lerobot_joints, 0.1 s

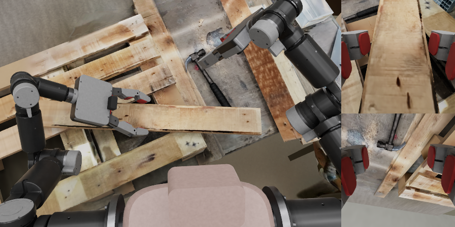R joints -10 108 -135 40 45 -88 -1, 575 -125 232, 26 27 -93, -70 71 2, 106. L joints -124 -91 96 -101 -61 116 51, 371 132 160, -7 -76 -64, -99 11 -2, 93. Camera 34 49 1213, 31 -1 -95, -5 -100 -1
{"right_j1.pos": -9.7, "right_j2.pos": 107.6, "right_j3.pos": -135.1, "right_j4.pos": 40.1, "right_j5.pos": 45.4, "right_j6.pos": -88.5, "right_j7.pos": -0.6, "right_grip.pos": 100, "left_j1.pos": -123.9, "left_j2.pos": -91.1, "left_j3.pos": 96.1, "left_j4.pos": -100.9, "left_j5.pos": -61.2, "left_j6.pos": 115.5, "left_j7.pos": 51.2, "left_grip.pos": 88}

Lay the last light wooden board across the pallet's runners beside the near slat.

{"right_j1.pos": -9.7, "right_j2.pos": 107.6, "right_j3.pos": -135.1, "right_j4.pos": 40.1, "right_j5.pos": 45.4, "right_j6.pos": -88.5, "right_j7.pos": -0.6, "right_grip.pos": 100, "left_j1.pos": -125.5, "left_j2.pos": -91.1, "left_j3.pos": 95.5, "left_j4.pos": -101.6, "left_j5.pos": -62.4, "left_j6.pos": 116.7, "left_j7.pos": 49.0, "left_grip.pos": 42}
